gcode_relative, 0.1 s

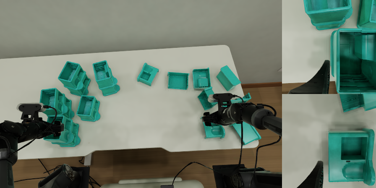R 230 -297 97, 15 1 -99, 7 -100 0, 98. L 187 388 189, 33 -1 -94, 0 -100 1, 87. Camera 25 8 852, 40 3 -91, -1 -100 -4

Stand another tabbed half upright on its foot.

T1 G91 G1 X0.0 Y0.0 Z0.0 A0.0 B0.0 C0.0 S99.2
T2 G91 G1 X0.0 Y0.0 Z0.0 A0.0 B0.0 C0.0 S88.5
